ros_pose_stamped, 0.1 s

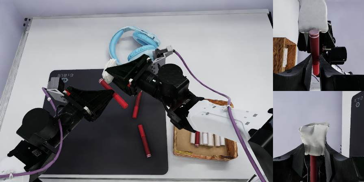R 328 81 214, 60 80 -7, -5 -5 -100, 37. L 262 87 219, 80 -60 -2, 2 0 100, 13. Camera 10 -17 737, 44 5 -89, 2 -100 -4
right_pose: {position: {x: 0.3275, y: 0.0810, z: 0.2139}, orientation: {x: -0.693, y: 0.235, z: -0.213, w: 0.648}}
right_gripper: {position: 0.0374}
left_pose: {position: {x: 0.2616, y: 0.0871, z: 0.2189}, orientation: {x: 0.637, y: 0.322, z: 0.311, w: 0.628}}
left_gripper: {position: 0.0131}

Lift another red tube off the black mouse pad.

right_pose: {position: {x: 0.3176, y: 0.0890, z: 0.2178}, orientation: {x: -0.692, y: 0.229, z: -0.206, w: 0.653}}
right_gripper: {position: 0.0000}
left_pose: {position: {x: 0.2615, y: 0.0876, z: 0.2178}, orientation: {x: 0.640, y: 0.322, z: 0.310, w: 0.625}}
left_gripper: {position: 0.0000}
